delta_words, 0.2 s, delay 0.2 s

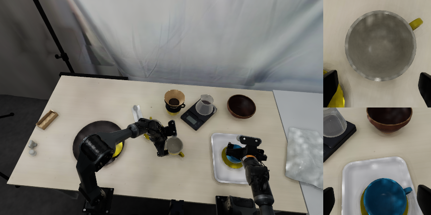R 374 831 346, 14 68 72, 98 0 -19, 99. L 34 943 405, 42 91 6, 13 0 -99, 99. Camera 1023, 1 83 56, 100 -2 0

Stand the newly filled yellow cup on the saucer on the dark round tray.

R right 0 tipaway 0 open 1 L right 39 down 30 away 4 ccw 1 open 1
